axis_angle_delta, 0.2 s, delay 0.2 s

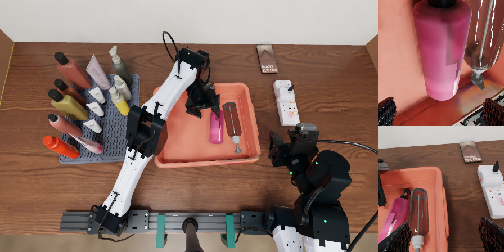R 247 -245 243, 90 8 -42, 6 -100 -6, 58. L 367 -54 102, -38 -45 -81, -6 -86 51, 73. Camera 53 30 802, 36 -1 -93, 1 -100 2

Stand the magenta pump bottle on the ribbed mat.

right position: 0.0 0.0 0.0; rotation: 0.50 0.86 0.11 0.1; gripper: 5.8
left position: -0.7 -0.8 -1.7; rotation: -0.26 -0.97 -0.01 0.2; gripper: 7.4
